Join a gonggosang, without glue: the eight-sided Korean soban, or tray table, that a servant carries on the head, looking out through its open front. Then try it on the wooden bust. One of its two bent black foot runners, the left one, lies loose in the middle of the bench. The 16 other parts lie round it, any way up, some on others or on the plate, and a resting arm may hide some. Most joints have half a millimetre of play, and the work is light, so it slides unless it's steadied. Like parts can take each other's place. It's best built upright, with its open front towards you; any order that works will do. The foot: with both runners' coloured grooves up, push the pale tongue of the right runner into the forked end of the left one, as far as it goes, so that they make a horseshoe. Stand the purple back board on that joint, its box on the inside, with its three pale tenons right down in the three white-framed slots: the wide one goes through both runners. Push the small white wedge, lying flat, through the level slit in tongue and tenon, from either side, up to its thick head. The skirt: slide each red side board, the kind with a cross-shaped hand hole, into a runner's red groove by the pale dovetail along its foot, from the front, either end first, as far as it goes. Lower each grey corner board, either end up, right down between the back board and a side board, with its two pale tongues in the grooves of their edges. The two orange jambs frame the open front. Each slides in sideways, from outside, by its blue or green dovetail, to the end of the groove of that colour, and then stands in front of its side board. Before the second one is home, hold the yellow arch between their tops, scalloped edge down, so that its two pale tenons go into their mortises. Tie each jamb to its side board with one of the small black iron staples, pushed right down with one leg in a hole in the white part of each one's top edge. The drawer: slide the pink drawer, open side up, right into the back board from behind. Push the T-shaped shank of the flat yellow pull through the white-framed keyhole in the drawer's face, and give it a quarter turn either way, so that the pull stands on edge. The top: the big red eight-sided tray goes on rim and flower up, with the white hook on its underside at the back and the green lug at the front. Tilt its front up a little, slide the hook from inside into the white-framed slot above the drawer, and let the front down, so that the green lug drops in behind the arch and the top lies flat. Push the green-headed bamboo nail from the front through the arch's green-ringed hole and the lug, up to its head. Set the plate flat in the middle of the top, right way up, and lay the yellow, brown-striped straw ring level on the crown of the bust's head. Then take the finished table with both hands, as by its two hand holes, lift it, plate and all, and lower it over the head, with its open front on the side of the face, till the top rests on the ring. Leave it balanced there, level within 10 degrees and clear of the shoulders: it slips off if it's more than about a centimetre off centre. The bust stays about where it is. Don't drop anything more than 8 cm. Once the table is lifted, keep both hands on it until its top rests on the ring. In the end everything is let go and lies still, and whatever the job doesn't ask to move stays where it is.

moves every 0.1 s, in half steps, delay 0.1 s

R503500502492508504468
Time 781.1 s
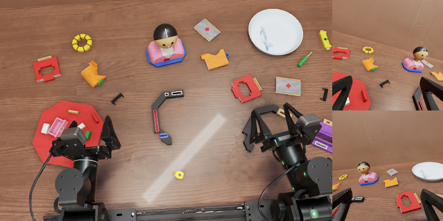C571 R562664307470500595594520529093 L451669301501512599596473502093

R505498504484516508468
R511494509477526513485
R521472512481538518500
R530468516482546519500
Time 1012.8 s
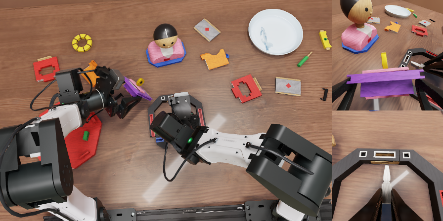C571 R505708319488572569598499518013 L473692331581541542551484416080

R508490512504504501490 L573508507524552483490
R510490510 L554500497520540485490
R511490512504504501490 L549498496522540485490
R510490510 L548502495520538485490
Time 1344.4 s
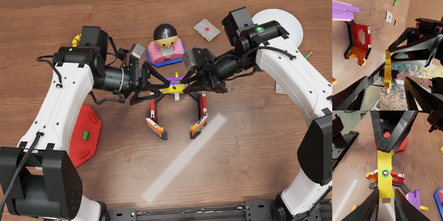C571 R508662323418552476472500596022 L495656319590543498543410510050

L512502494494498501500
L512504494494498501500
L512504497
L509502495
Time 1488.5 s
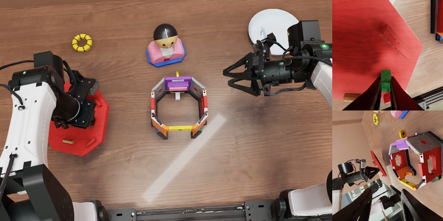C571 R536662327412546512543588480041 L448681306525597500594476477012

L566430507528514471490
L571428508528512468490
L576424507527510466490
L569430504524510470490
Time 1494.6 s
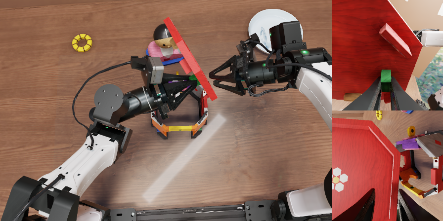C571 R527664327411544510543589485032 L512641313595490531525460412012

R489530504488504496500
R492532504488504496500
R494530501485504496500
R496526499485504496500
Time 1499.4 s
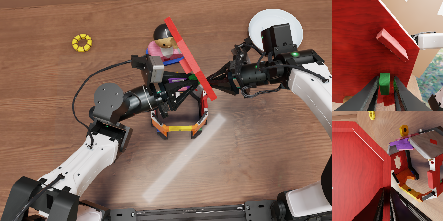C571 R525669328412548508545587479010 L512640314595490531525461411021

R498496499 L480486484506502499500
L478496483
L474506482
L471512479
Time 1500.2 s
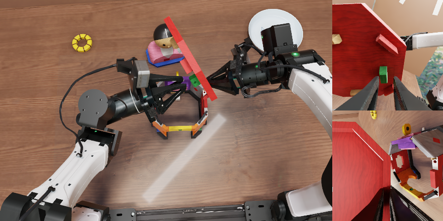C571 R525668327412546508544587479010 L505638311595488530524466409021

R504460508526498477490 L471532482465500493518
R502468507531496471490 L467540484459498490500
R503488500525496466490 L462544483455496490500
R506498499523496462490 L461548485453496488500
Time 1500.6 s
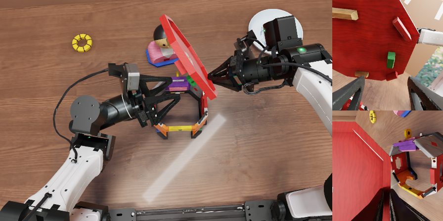C571 R526663328417555512553583485010 L500641309594490532524453415059

R508500499523498462490 L462558487449498487500
R510496500524498460490 L463570491446498488500
R511492499524498460490 L465574490444498486500
R513492500524498460490 L463576489444498486500
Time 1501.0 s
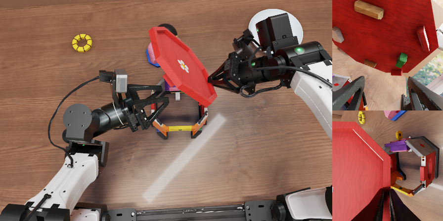C571 R526662326429569515568573492010 L494647308593492536523435428059

R513494500524498460490 L463572486446498488500
R514494501524498460490 L462570483447498486500
R514494501522498459490 L464570481449498487500
R516494502522498459490 L464574481447498486500
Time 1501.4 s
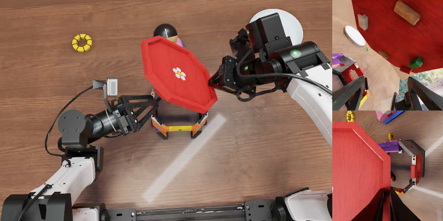C571 R527661323442579519581559498010 L487656308591496540520419445059

R518496504522500459490 L467572481450498486500
R519496505522504459490 L468572479450498486500
R519498505522504459490 L469570478448498485500
R519496508524504460490 L469570478448500485500
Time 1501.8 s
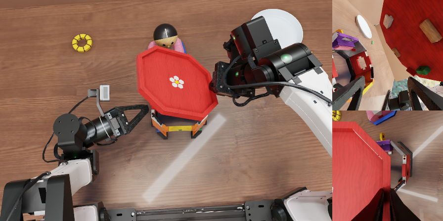C571 R527661321458588524590543504010 L481665308590500543517408465059

R520508511521504458490 L470560486453500485500
R518518512518506455490 L470546496463500489500
R523534506515506453490 L471540495466500488500
R529550502511506450490 L472536496467498489500
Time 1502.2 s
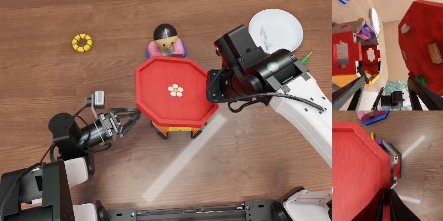C571 R527662319474592530596525509010 L476674308589505545510401490059

R529548505508506461490 L481522495482500494500
R531548506506506464490 L482512496488500496500
R529546505505506465490 L478510498485500496500
R521548506504506472490 L477512497479498494500
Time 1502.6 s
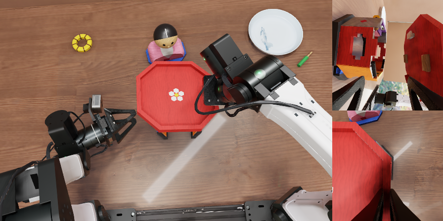C571 R528664319486593535599511511010 L473680308589509545505401509059

R518552506502506478490 L477506500487498494500
R517546508501506483490 L487506497492498497500
R515538507500506484490 L494508495494498498500
R515534504498506486490 L499512492492500497500
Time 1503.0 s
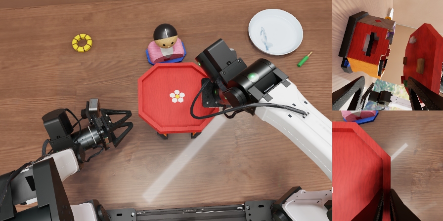C571 R528666320490592537599506511010 L470683308588512545502402522059

R513534503498504486490 L499514489488498496500
R513534503498504486490 L499518492488498496500
R513534503498504486490 L499520489485498496500
R512528502497504488490 L499520489485498496500
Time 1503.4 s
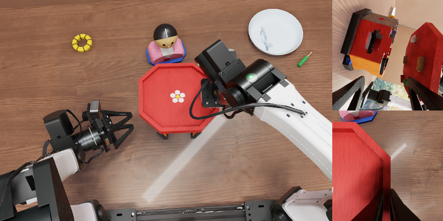C571 R529668320493593537599504510010 L470684307589513544500404527059

R508516503499504494490 L498514493491498498500
R503506502 L496510499
L496508499
L496508499
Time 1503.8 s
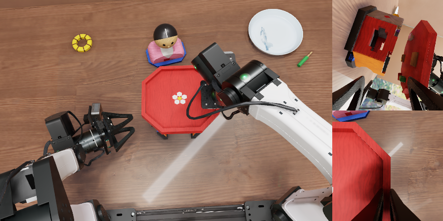C571 R530671320497593537600500508010 L471686306589514544500405530059

L496508499
L496506499
hold
hold
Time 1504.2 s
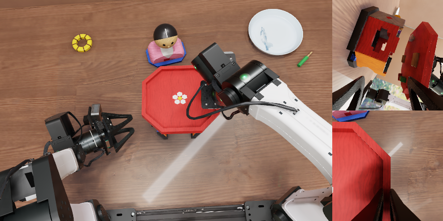C571 R530671320497593537600500508010 L470686306589514544499405532059

hold
hold
R500514500
R500528500
R504528498
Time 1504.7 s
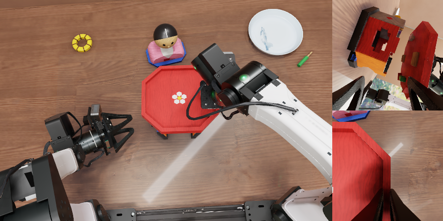C571 R530672320496593537600501508010 L470687306589514544499405532059

R504524498
R503518500500498500490
R503518500
R503518500
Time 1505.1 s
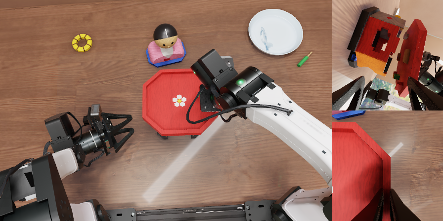C571 R530677320497593537600500508010 L470687306589514544499405532059

R503512500
R503512502
R502514504
R502514504
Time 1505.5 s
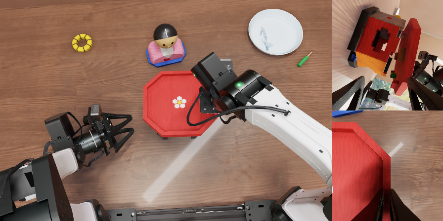C571 R530679320497593537600500508010 L470687306589514544499405532059

R503510502
R503506502
R503504502
R502504501
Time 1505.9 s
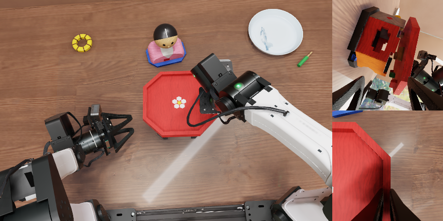C571 R530680320496593538600501508010 L470687306589514544499405532059

R502504501
hold
hold
hold
hold
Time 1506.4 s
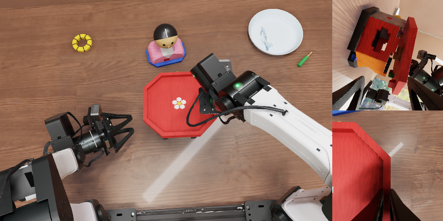C571 R530680320496593537600500509010 L470687306589514544499405532059

hold
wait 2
R502502501502504501490
R503504502
R503506505
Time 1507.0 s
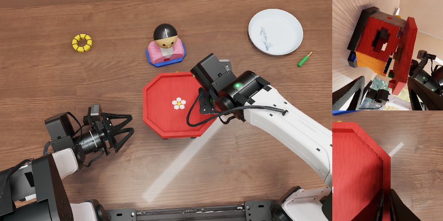C571 R530680320496593537600500510010 L470687306589514544499405532059

R504506508
R503504510
R501504511
R501504511501502498490
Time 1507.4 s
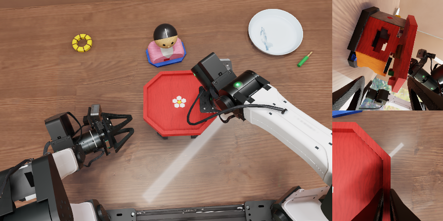C571 R530681322496593538600501509010 L470687306589514544499405532059

R500504513
R501502511
R501502511
R503502510
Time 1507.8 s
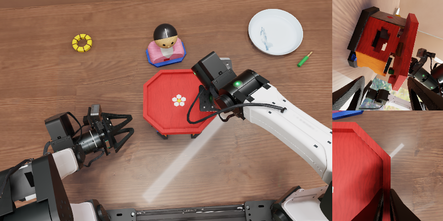C571 R530681322496592538600501508010 L470687306589514544499405532059

R501502508
R501500508
R502500507
R502500507
R501500506
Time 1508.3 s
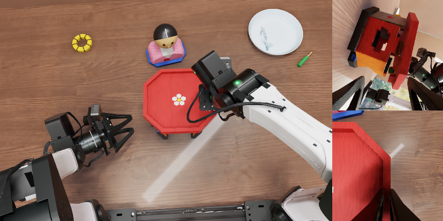C571 R530682323496592538600501508010 L470687306589514544499405532059

R502500504
hold
hold
hold
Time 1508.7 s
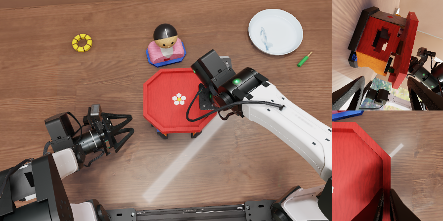C571 R530681323496592538600501508010 L470687306589514544499405532059

R500500500
R498500499503500500490
R497500500
hold
R498502496504500501490
R498502496
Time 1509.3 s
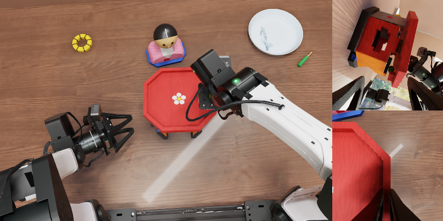C571 R530682324497592539600500508010 L470687306589514544499405532059

R499502494
R498502493
R499502492
R501502493
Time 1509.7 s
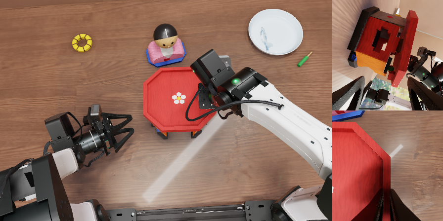C571 R530682324497592539600500508010 L470687306589514544499405532059

R502500494
R503500492
R503500492
R502500494
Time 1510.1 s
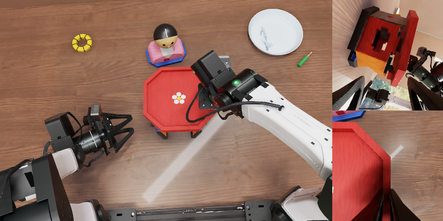C571 R530682324496592540600500508010 L470687306589514544499405532059

R504498495
R502498497
R502498497
R502498497
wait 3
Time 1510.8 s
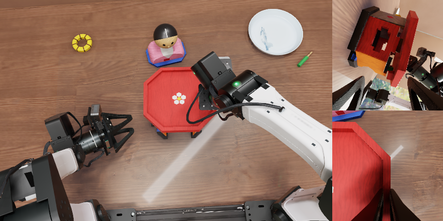C571 R530682324496591540600501507010 L470687306589514544499405532059

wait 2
R500500500503500500490
R498500499506500499490
R500502497508500499490
R499504502510500500490
R500506503511500499490
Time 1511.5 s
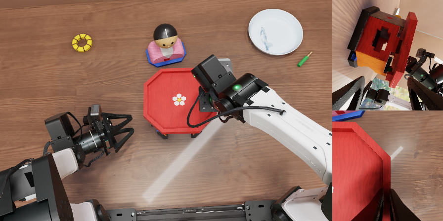C571 R530683323496591542600501507010 L470687306589514544499405532059

R500506503511500499490
R499506502511500499490
R499506502511500499490
R499506502510500500490
